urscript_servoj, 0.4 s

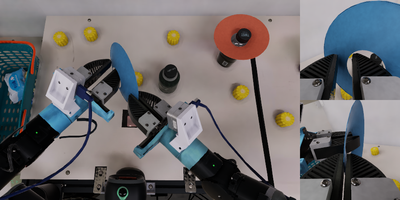R joints 59 67 -26 26 -34 -1, 240 10 390, 69 72 -8, 66 -67 -33, 2. L joints -31 66 -32 31 -17 -27, 316 68 382, 76 -61 -22, -62 -78 0, 19. Camera 110 -29 841, 27 1 -96, 1 -100 -1
servoj([1.0261, 1.1612, -0.4553, 0.4485, -0.5875, -0.0190]) # right
rq_move(249) # right
servoj([-0.5453, 1.1489, -0.5632, 0.5352, -0.3029, -0.4753]) # left
rq_move(204) # left

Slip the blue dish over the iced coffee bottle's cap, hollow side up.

servoj([1.0254, 1.1608, -0.4521, 0.4441, -0.5912, -0.0142]) # right
rq_move(255) # right
servoj([-0.5446, 1.1488, -0.5632, 0.5363, -0.3025, -0.4762]) # left
rq_move(162) # left
